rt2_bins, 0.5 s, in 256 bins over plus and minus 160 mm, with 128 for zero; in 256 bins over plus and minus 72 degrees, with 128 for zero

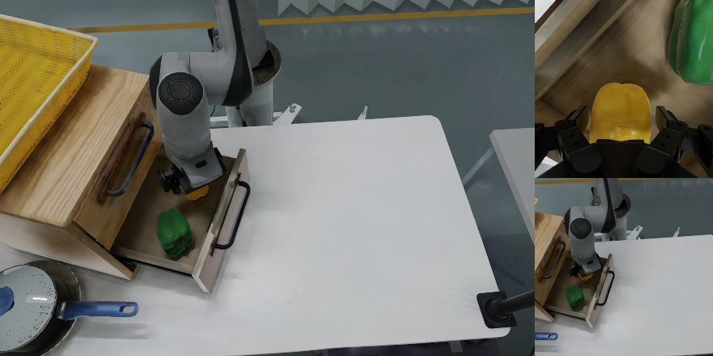R 469 -245 112, -7 -12 -99, 23 -97 10, 75. Camera 915 -188 884, -46 13 -88, 30 95 -2

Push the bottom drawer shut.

0 174 177 183 126 140 167 29
